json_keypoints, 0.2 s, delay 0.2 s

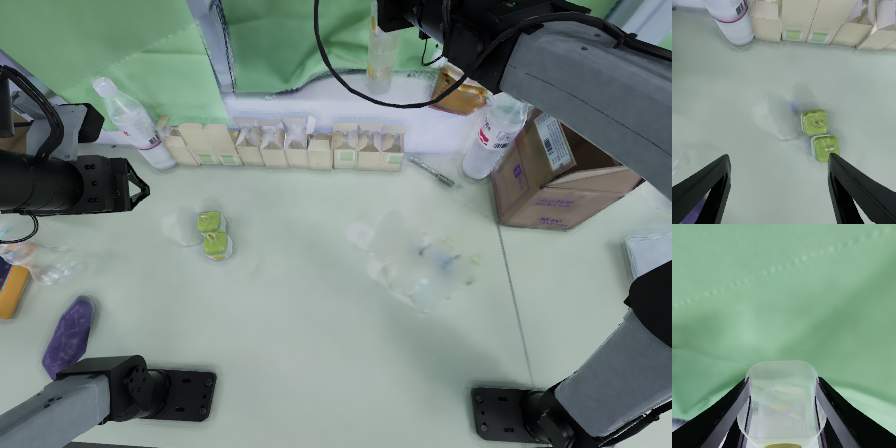R 554 -53 332, 92 34 -20, 35 -94 0, 45. L 266 338 199, 48 4 -87, 10 -99 1, 71. Camera 51 1 548, 45 4 -89, 5 -100 -2
{"right": {"points": [443.9, -93.0, 356.1, 542.9, -22.1, 331.5, 565.4, -83.0, 331.7]}, "left": {"points": [208.1, 332.4, 304.1, 270.7, 292.5, 199.4, 261.6, 382.8, 198.9]}}

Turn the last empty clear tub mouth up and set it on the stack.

{"right": {"points": [447.3, -92.3, 350.3, 548.3, -26.6, 325.1, 566.9, -78.0, 325.1]}, "left": {"points": [208.2, 332.4, 304.0, 270.8, 291.8, 199.3, 261.6, 383.5, 198.8]}}
